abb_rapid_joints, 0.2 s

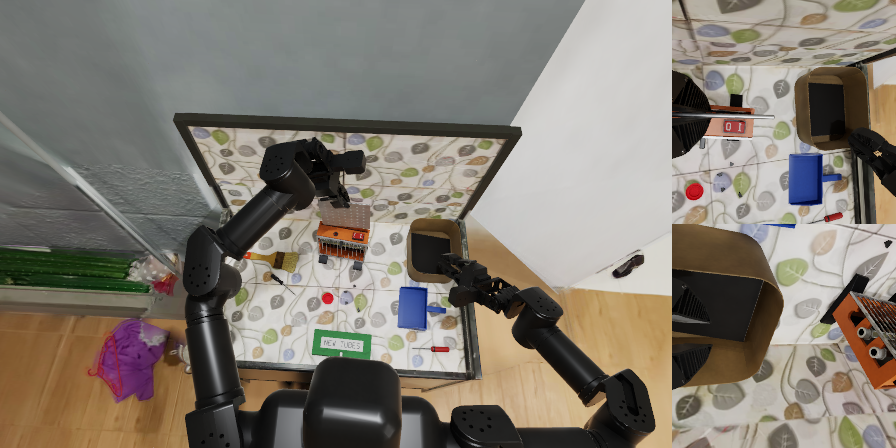R joints -47 -85 68 -111 -6 -3 15, 499 -289 134, 65 50 -57, 66 0 75, 17. L joints -104 19 -81 -64 21 42 -89, 571 30 338, -4 -42 -91, -100 9 0, 4. Camera 51 26 1262, 44 2 -90, 5 -100 0
T_ROB_R: MoveAbsJ [-47.2,-85.4,68.0,-111.0,-5.9,-2.9,15.4], vmax, fine, tool0;
T_ROB_R: g_MoveTo 17.4;
T_ROB_L: MoveAbsJ [-103.7,19.0,-80.6,-63.5,21.1,42.2,-88.6], vmax, fine, tool0;
T_ROB_L: g_MoveTo 4.1;

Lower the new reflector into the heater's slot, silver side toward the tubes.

T_ROB_R: g_MoveTo 17.8;
T_ROB_L: MoveAbsJ [-104.7,14.0,-84.2,-55.9,18.3,36.1,-91.6], vmax, fine, tool0;
T_ROB_L: g_MoveTo 0.0;
